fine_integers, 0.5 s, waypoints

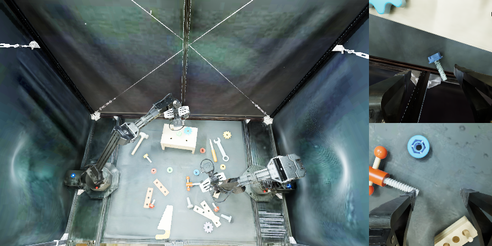R 8 -150 40, 34 22 -91, 48 -88 -4, 59. L 372 18 97, -6 -18 -98, -18 97 -16, 59. Camera -209 10 1240, 44 -2 -90, 1 -100 3
782,-15025,3959,-28576,-7113,-5916,5940,37193,1786,9687,2744,-30430,2653,5867

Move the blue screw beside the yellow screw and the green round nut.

768,-15004,3964,-28563,-7128,-5926,5940,37733,1837,8058,2597,-30268,2448,4780
